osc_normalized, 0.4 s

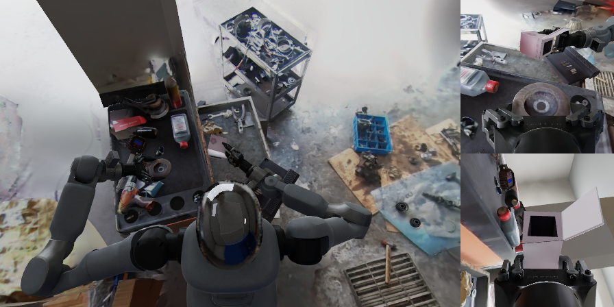R 479 23 102, 69 72 8, 4 -15 99, 54. L 357 287 147, 29 -72 -63, -90 -42 8, 98. Camera -127 -1 1198, 46 -1 -89, -3 -100 -1

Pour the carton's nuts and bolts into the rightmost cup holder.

[0.167, -0.090, -0.190, 0.165, 0.371, -0.100, 0.23, 0.000, 0.000, 0.000, 0.000, 0.000, 0.000, -0.65]
